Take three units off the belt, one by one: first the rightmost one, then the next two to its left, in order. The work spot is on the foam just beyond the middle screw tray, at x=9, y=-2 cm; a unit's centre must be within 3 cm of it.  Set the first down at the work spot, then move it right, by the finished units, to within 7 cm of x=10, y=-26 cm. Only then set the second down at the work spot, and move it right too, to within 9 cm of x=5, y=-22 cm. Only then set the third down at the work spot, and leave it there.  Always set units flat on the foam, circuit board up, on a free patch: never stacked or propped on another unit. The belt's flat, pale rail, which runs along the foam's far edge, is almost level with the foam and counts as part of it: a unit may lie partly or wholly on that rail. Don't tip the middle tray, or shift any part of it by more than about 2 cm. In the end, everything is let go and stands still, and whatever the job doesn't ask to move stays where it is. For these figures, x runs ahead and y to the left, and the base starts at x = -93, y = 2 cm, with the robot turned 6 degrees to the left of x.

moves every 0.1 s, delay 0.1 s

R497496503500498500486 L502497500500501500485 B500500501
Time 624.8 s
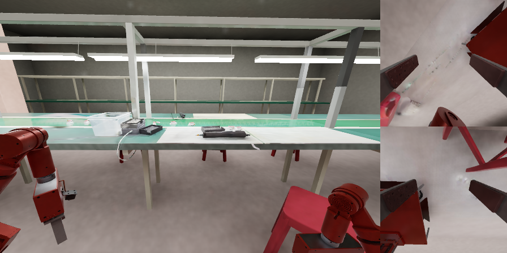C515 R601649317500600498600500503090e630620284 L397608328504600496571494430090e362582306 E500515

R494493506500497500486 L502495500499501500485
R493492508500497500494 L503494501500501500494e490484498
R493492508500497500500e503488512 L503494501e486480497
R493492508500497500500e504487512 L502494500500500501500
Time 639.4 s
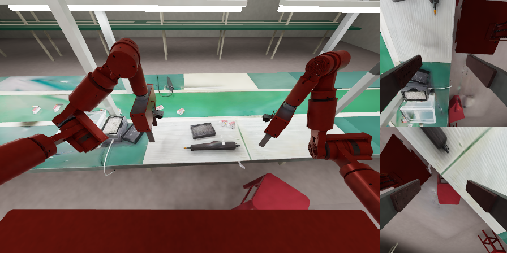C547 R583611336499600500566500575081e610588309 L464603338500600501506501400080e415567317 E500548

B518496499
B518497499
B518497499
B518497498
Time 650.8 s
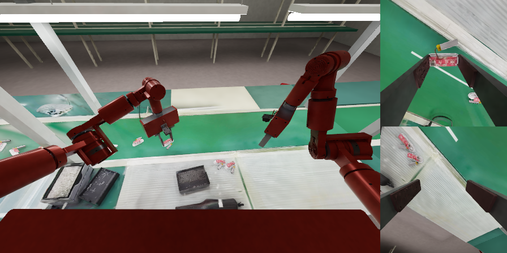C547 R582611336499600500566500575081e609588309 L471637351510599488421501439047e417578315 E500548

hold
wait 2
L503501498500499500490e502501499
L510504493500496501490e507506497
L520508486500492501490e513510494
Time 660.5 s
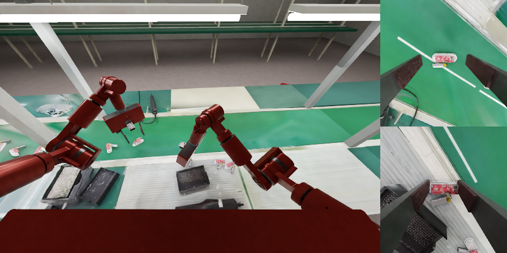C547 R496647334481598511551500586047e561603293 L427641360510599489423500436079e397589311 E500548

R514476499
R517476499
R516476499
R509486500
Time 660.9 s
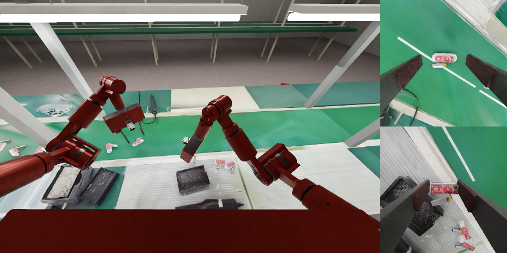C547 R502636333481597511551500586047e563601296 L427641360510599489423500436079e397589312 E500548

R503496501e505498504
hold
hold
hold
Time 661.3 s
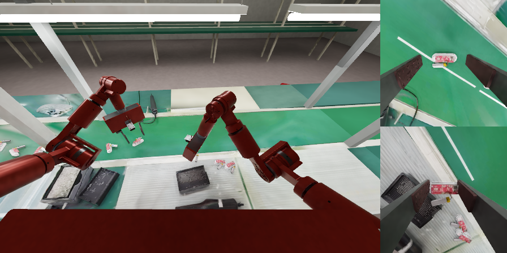C547 R502635333481597511551500586047e565600297 L427641360510599489423500436079e397589311 E500548

hold
R506500500500499501490e505503500
R523502502498497502490e519509502
R546504504497495503490e536514503
R566505504497494503490e551519500
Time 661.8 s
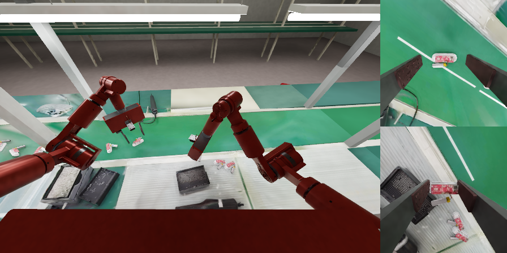C547 R512636334477597509547503588047e573604297 L427641360510599489423500436079e397589312 E500548

R580507500498492502490e560521496
R588506495500490501490e566520490
R589505489502490499490e565517485
R580504484503491497490e558512482
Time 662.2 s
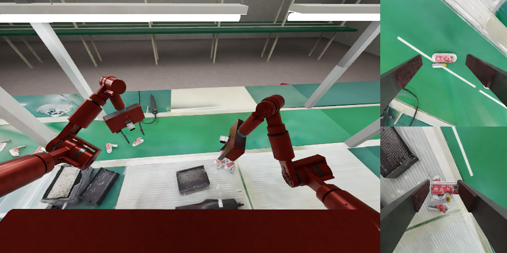C547 R548638332475597505533503594047e596611294 L427641361510599489423500436079e397589312 E500548

R563503484502493497490e546507483
R539501489501496498490e528503489
R515500496e511501495
R503500499
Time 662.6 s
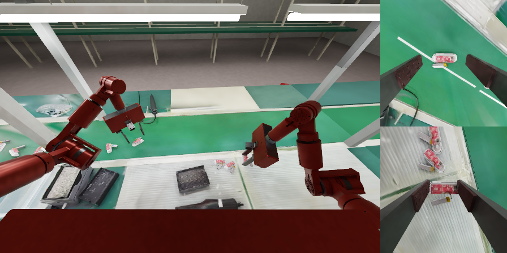C547 R566639327478597506527500596047e611614289 L427641361510599489423500436079e397589312 E500548

hold
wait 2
R499505500
R500512500
R500514500
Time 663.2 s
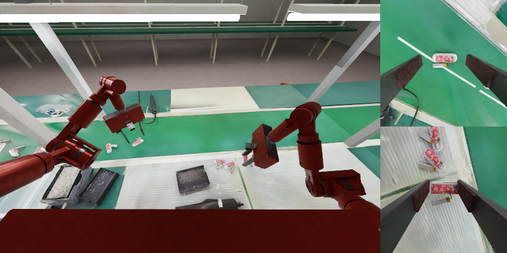C547 R565641327477597506526500597047e611615288 L427641360510599489423500436079e397589312 E500548

R500514500
R500514500
R501512500
R501509500
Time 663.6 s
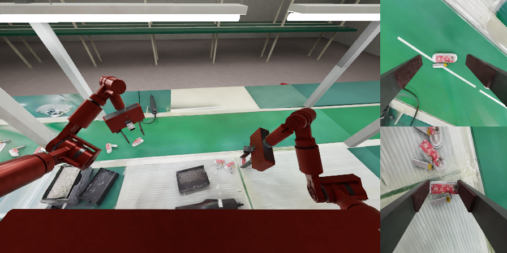C547 R565647327477597506526500597047e612617284 L427641361510599489423500436079e397589312 E500548

R500508499
R500505499
R500503500
R500501500500500500514
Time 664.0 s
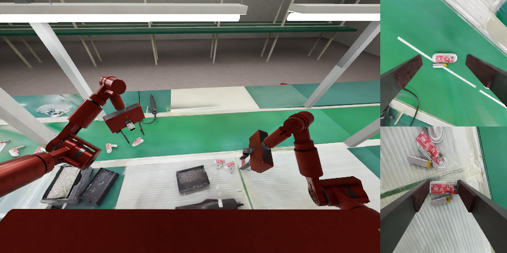C547 R565649327477597506526500597047e613618283 L427641360510599489423500436079e397589312 E500548

R500500500500500500512
hold
hold
hold
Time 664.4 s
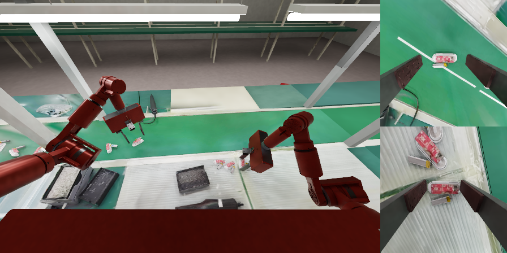C547 R565649327478597506526500597059e612617284 L427641360510599489423500436079e397589312 E500548

hold
R500489500
R500478500
R493474502501500500521
R484475504501500500521
R481475504500500500508
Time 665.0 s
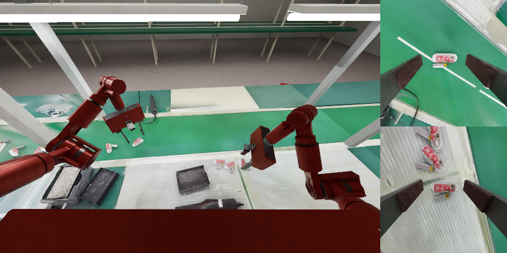C547 R561639328478597506526500596080e608613290 L427641360510599489423500436079e397589311 E500548

R481475504
R489486502
R497496501e501495504
Re505497502
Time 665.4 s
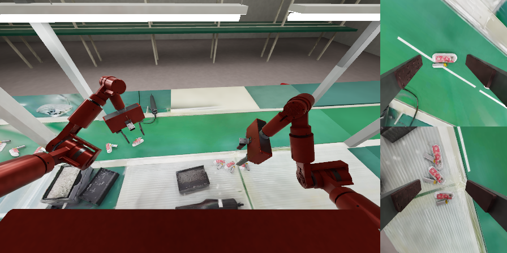C547 R557634328478597506526500597080e604610294 L427641360510599489423500436079e397589312 E500548

hold
hold
hold
L499506500500501499481
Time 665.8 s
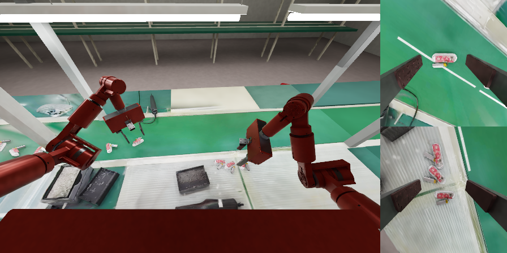C547 R558634328478597506526500597080e605610294 L427641360510599489423500436079e397589311 E500548

L499512500500502500481
L499514499500502500492
L499512499
L499512500
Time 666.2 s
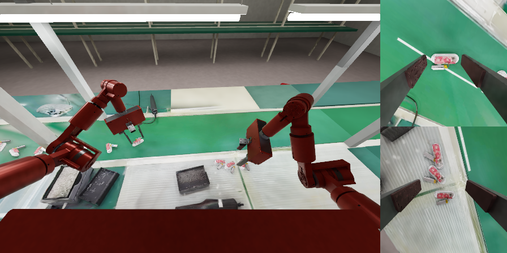C547 R558634328478597506526500597080e605610294 L427645361511599489422501438061e396591310 E500548

L500513500
L500511500
L500507500
L500505500
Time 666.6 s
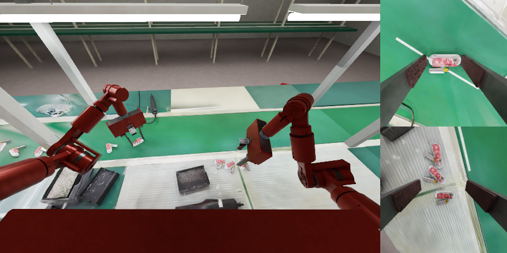C547 R558634328478597506526500597080e605610294 L427650361511599489422501438061e396592310 E500548

L500502500500500500472
L500500500500500500472
L500500500500500500486
L500500499500500500486
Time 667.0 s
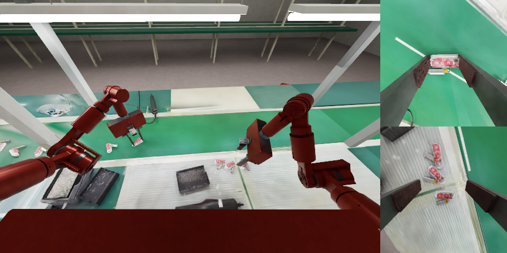C547 R558634328478597506526500597080e605610294 L427651361511599489422501438047e396592310 E500548

L500500500500500500486
L500492500
L500483500
L507478497
L513477494
L516476494
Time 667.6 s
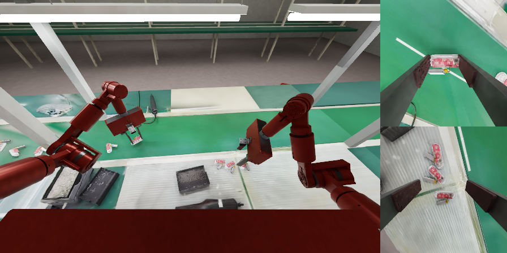C547 R558634328478597506526500597080e605610294 L429643359510599488422500438047e397590311 E500548

L515475494
L509486496
L503496499
hold
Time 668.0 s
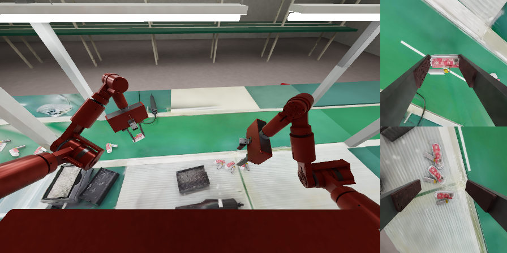C547 R558634328478597506526500597080e605610294 L433636358510599489421501438047e400589312 E500548

hold
L503501499e502499500
L513503497500498501490e507500500
L525505495500496501490e513501500
L537507491500495501490e519502499
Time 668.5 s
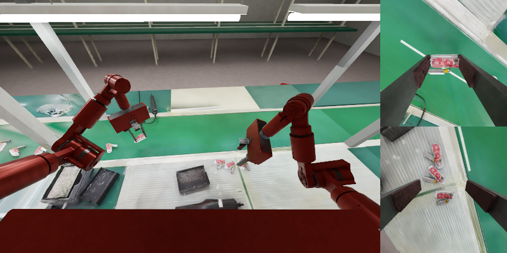C547 R558634328478597506526500597080e605610294 L440638356509599489425500434047e404589311 E500548

L546508487499493501490e523502499
L554508483500492501490e527502498
L559507479500492501490e529503496
L561506475500492500490e531502495
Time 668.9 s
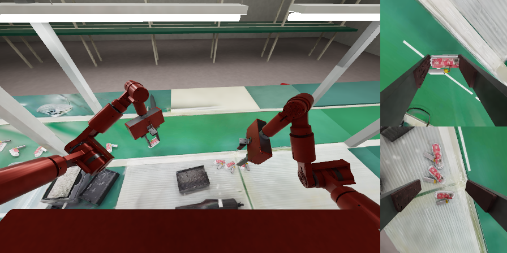C547 R558634328478597506526500597080e605610294 L460641350509599490432499426047e413590310 E500548

L560505473500491500490e530502494
L558503471501491499490e529501493
L554501470501492499490e526501493
L547500471500493499490e524499493
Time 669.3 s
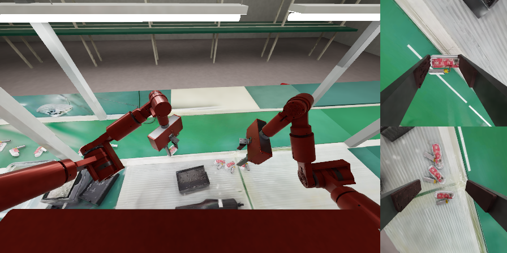C547 R558634328478597506526500597080e605610294 L487643336512599492445500417047e426591308 E500548

L539498475500494498490e520499494
L529498481500496498490e515499495
L517499489e509499497
L506500496e504499499
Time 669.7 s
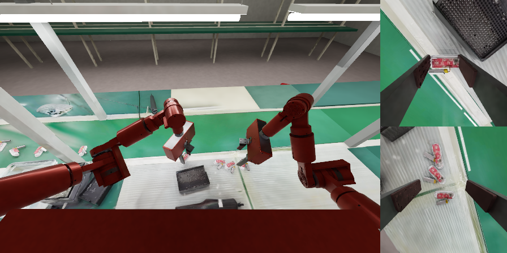C547 R558634328478597506526500597080e605610294 L497642330514599493449501414047e431591306 E500548

hold
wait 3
L500505501
L500511502
L500514503
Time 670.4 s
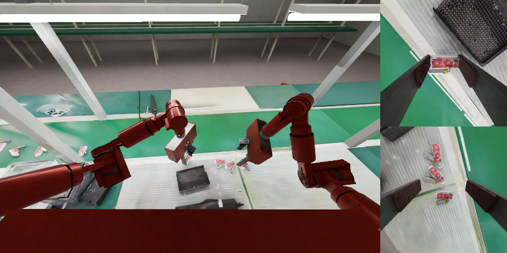C547 R558634328478597506526500597080e605610294 L498645330514599492449501414047e432592305 E500548

L500512503
L500508501
L500507500
L500505500
